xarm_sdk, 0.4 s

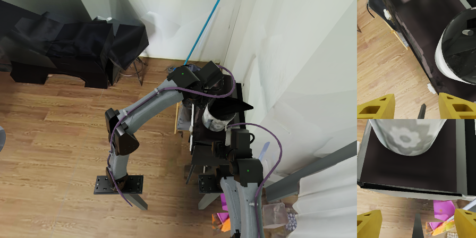R 123 -230 162, 64 0 -77, 0 -100 0, 67. L 282 -112 279, 50 -19 -85, -58 -80 -16, 37. Camera -193 -21 908, 51 -2 -86, -1 -100 1
right.set_servo_cartesian([122.9, -230.0, 162.2, 179.9, -39.8, 0.3])
right.set_gripper_position(611)
left.set_servo_cartesian([281.6, -111.8, 278.9, -169.2, -30.3, -41.5])
left.set_gripper_position(343)

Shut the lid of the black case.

right.set_gripper_position(614)
left.set_servo_cartesian([281.8, -113.9, 288.1, -170.0, -32.3, -41.1])
left.set_gripper_position(346)
